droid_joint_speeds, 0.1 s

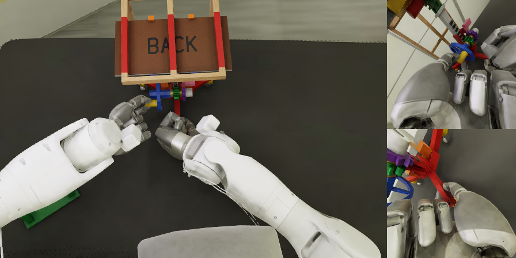R joints 46 -10 26 72 131 -7 29, 524 85 40, 86 0 -51, 1 -100 1, 12, tips -45 -81 193, -43 -99 194, -28 -73 100, -8 -77 94, 10 -85 84. L joints 82 -56 -10 98 55 -38 -6, 532 154 137, 70 -70 -15, -18 4 -98, 13, tips -45 82 191, -45 104 190, -28 77 99, -7 79 94, 11 85 83. Camera 170 35 1015, 32 1 -95, 2 -100 0

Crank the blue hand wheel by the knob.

[0.00, 0.00, 0.00, 0.00, 0.00, 0.00, 0.00, 1.00, 0.000, 0.000, 0.000, 0.000, 0.000, 0.000, 0.000, 0.000, 0.000, 0.000, 0.000, 0.000, 0.000, 0.000, 0.000, -0.03, 0.01, 0.00, 0.00, 0.01, 0.01, 0.04, 1.00, 0.000, 0.000, 0.000, 0.000, 0.000, 0.000, 0.000, 0.000, 0.000, 0.000, 0.000, 0.000, 0.000, 0.000, 0.000]
